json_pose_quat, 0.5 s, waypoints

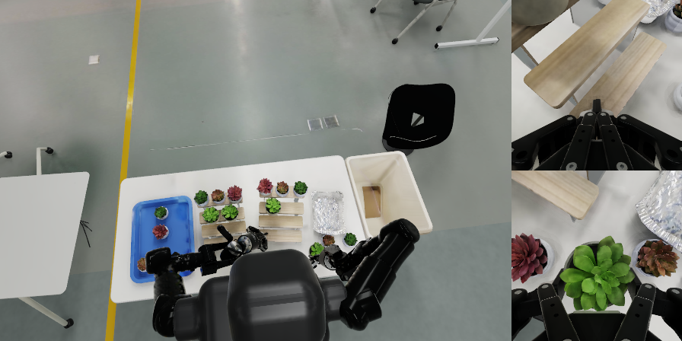R 196 -251 88, 31 16 -94, 47 -89 0, 70. L 288 -31 69, 37 -53 -76, -82 -57 0, 0. Camera 24 4 1356, 41 0 -91, -4 -100 -1
{"right": {"position": [0.196, -0.251, 0.088], "rotation": [0.039, -0.956, -0.236, -0.169], "gripper": 0.070}, "left": {"position": [0.288, -0.031, 0.069], "rotation": [0.161, 0.832, -0.435, 0.304], "gripper": 0.000}}

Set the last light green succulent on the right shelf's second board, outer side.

{"right": {"position": [0.293, -0.203, 0.192], "rotation": [0.041, -0.957, -0.231, -0.168], "gripper": 0.057}}
